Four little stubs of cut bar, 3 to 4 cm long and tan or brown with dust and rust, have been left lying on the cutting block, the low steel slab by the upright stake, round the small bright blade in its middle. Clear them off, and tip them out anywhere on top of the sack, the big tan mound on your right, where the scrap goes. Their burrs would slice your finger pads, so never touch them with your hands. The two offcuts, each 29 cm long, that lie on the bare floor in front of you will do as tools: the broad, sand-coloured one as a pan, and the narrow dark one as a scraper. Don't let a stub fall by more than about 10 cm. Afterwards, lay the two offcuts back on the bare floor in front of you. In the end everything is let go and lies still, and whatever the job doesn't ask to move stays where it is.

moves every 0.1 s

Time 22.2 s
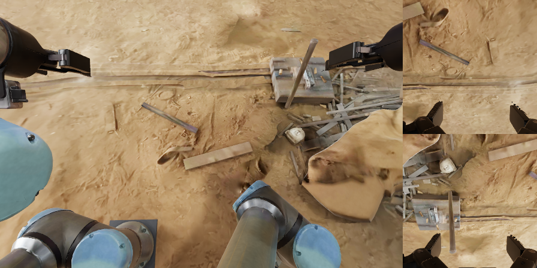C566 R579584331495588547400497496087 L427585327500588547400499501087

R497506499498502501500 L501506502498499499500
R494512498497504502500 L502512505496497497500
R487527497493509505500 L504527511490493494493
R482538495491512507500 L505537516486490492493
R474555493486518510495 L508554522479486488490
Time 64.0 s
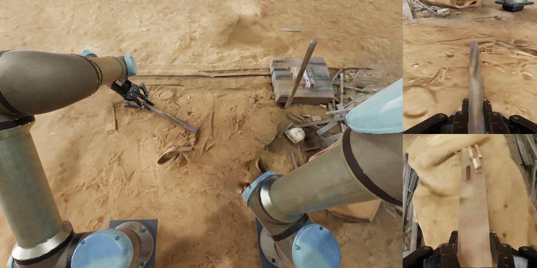C566 R668658321551586503506500400045 L443695369574555461453501412026

L501501499499500500531
L501502499499500500521
L500502499499500500509
hold
L500502499
L501502499
L500502499
L500502499
L500502499
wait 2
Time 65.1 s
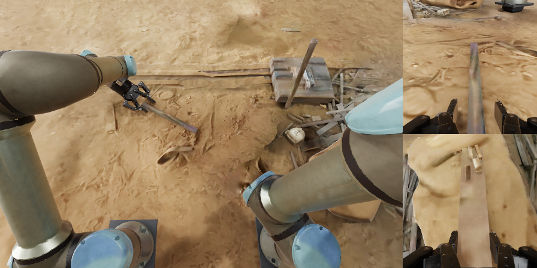C566 R668658320551586503506499400045 L443696369574554461453501412053

hold
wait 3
R501499501499500502490 L501495500
R502497501499500504490 L501490500
R506492502500500509490 L497473500
R508488503500500513490 L494460501
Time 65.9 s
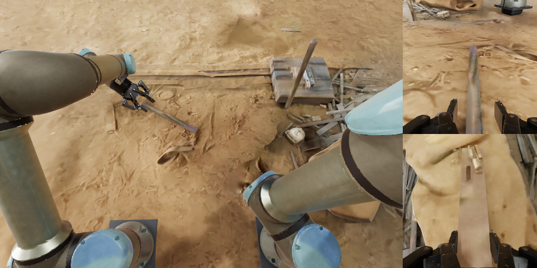C566 R669657321545589502506499400045 L443691369574554461453500412053

R512482504500500518490 L483443501501500500535
R513478504499500520490 L476435501501500500535
R514475503499500520490 L469432501501500500533
R513476503499499518490 L468437501501500500520
R510479502499500515490 L475454501501500500507
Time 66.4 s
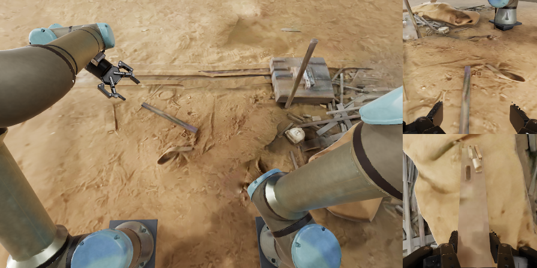C566 R675647322517599500506499400045 L432664369574554461453500412087

R509481501500500514490 L482467500
R504484500500500512490 L493485500
R502484499500500511490 L496492501
R495485497499500510490 L500497501
R493485495499500510490 L500497501
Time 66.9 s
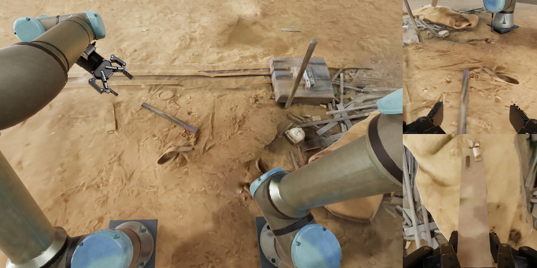C566 R675639321499600499506499400045 L428659369574554461453501412087

R490486493500499510490
R490485493500500511490
R491486494500500510490
R494485496500499509490
R494494499501496502490
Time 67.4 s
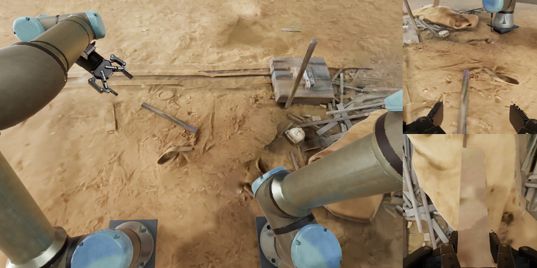C566 R671632318484599498507499400045 L428658369574554461453501412087

R493500502502494496490
R489512506504492485490
R487517509505490479490
R485523510506488474490
R485523510505487473490
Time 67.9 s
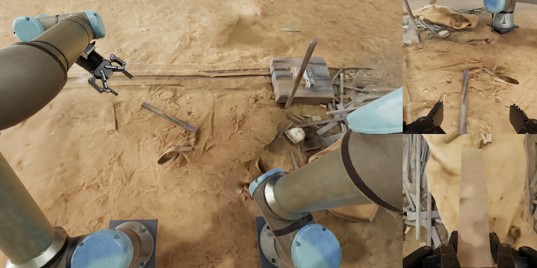C566 R666639320511599504522502402045 L428658369574554461453501412087

R485521509505488475490
R486519509504489477490
R491513507504492484490
R493510505502495489490
R498503503501498495490
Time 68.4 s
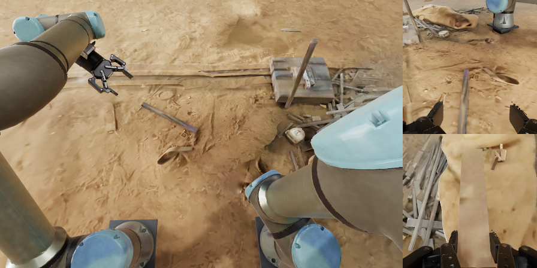C566 R662645323536592513534500406045 L428658369574554461453501412087

R498502502
hold
hold
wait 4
R492501501
R485502501
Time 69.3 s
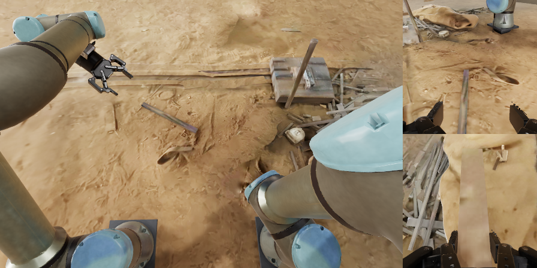C566 R660646324538592513535499406045 L428658369574554461453501412087

R466503501500500501490
R453504500500501502490
R432506501499501503490
R424507501499501503490
R417507501499501502490
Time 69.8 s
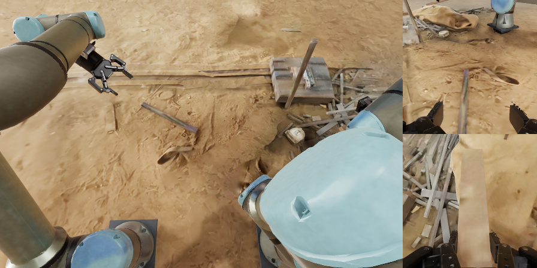C566 R634649324535593512534499406045 L428658369574554461453501412087

R418507501499501502490
R417507501499501502490
R418508501499501503490
R418508500499501503490
R418509500
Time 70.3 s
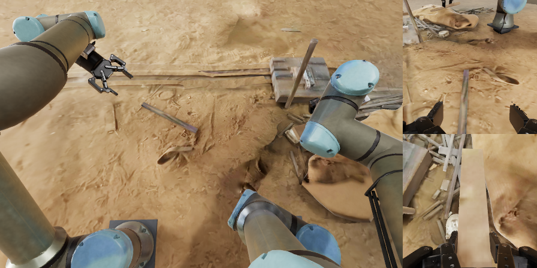C566 R597652325531594510533499406045 L428658369574554461453501412087

R419512498500501501490
R421516497500502499490
R424522493500502497490
R425526491501502496490
R426529489502501495490
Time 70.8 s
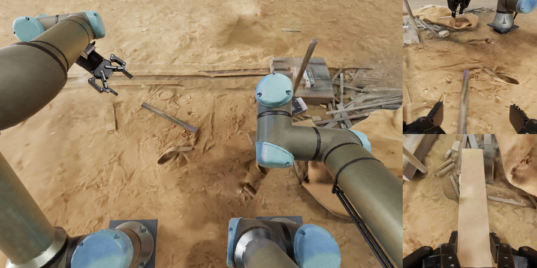C566 R561661322534593510531499405045 L428658369574554461453501412087

R426530490502502494490
R427532488502502493490
R428532489502502493490
R430535485502501493490
R430536484502501493490
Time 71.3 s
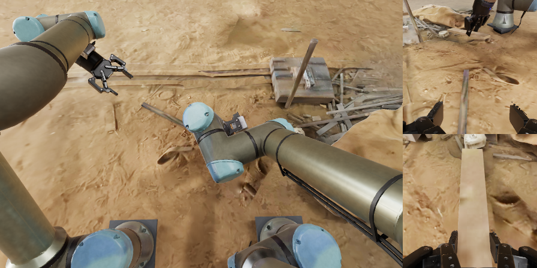C566 R531675317543590512529499404045 L428658369574554461453501412087

R438539483503502493490
R446539485503502493490
R462538488502501494490
R473534492501500495490
R488526497501500497490
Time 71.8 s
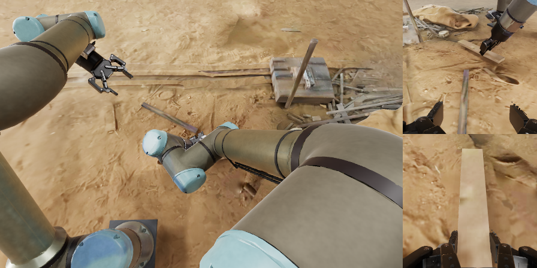C566 R508693310552584514527499404045 L428658369574554461453501412087

R495520499501501497490
R500511501
R500506500
R500501501500500500525
R500500501500500500525
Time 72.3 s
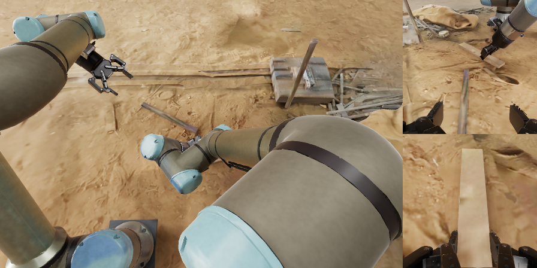C566 R508697310554583514526499404049 L428658369574554461453501412087

R500500501500500500525
R500500500500500500519
R500500500500500500507
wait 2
R500496500
R500492500
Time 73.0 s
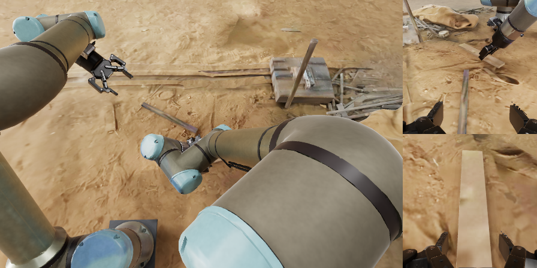C566 R508697310554583514527499404070 L428658369574554461453501412087

R500481502
R500474505
R499462514500500500518
R500456520500500500518
R499455527501500500517
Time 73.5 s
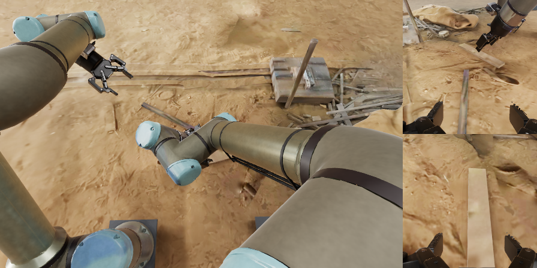C566 R507683315554583514527499404086 L428658369574554461453501412087

R500460527501500500505
R500472523
R501480516
R501491508
R500495504
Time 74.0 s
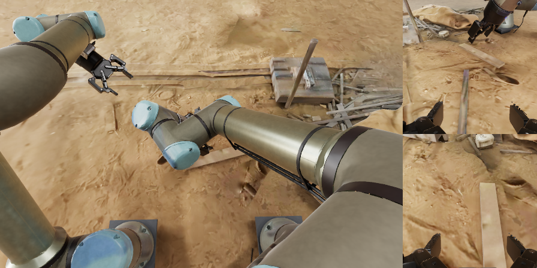C566 R507673322554583514527499404088 L428658369574554461453501412087

hold
hold
hold
hold
hold
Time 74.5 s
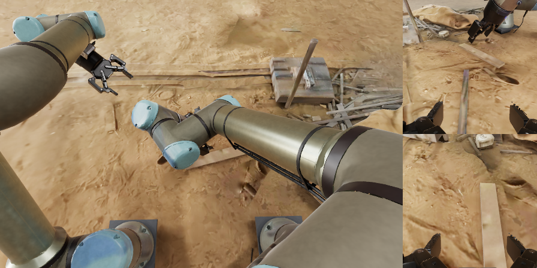C566 R507673323554583514527499404088 L428658369574554461453501412087

hold
hold
hold
hold
hold
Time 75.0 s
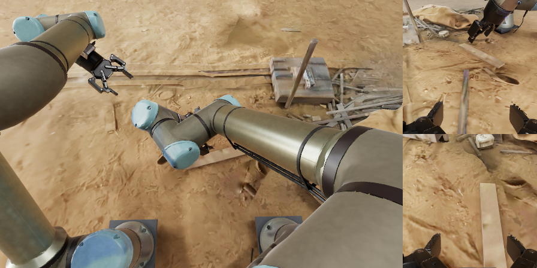C566 R507672323554583514527499404088 L428658369574554461453501412087

hold
hold
hold
hold
hold
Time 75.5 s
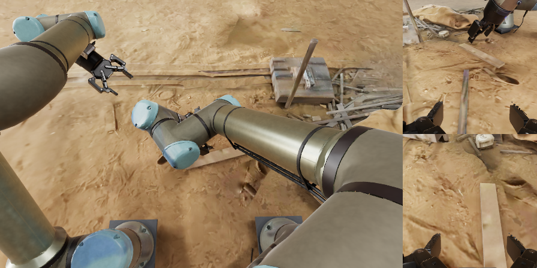C566 R507672323554583514527499404088 L428658369574554461453501412087

done
